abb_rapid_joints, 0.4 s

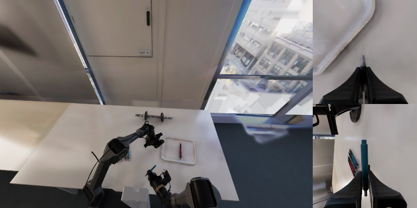R joints 97 99 -25 73 -53 63, 136 7 80, 71 51 -48, -32 -37 -87, 9. L joints -37 128 -97 -17 58 113, 349 -16 40, -3 -21 -98, -63 76 -15, 9. Camera -100 -42 952, 71 4 -71, 6 -100 1
T_ROB_R: MoveAbsJ [97.4,99.4,-25.1,73.1,-53.4,62.9], vmax, fine, tool0;
T_ROB_R: g_MoveTo 9.1;
T_ROB_L: MoveAbsJ [-37.4,127.6,-97.5,-17.1,57.5,113.5], vmax, fine, tool0;
T_ROB_L: g_MoveTo 9.4;

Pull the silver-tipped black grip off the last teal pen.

T_ROB_R: g_MoveTo 0.0;
T_ROB_L: MoveAbsJ [-37.1,129.7,-96.8,-17.7,55.7,115.2], vmax, fine, tool0;
T_ROB_L: g_MoveTo 0.0;
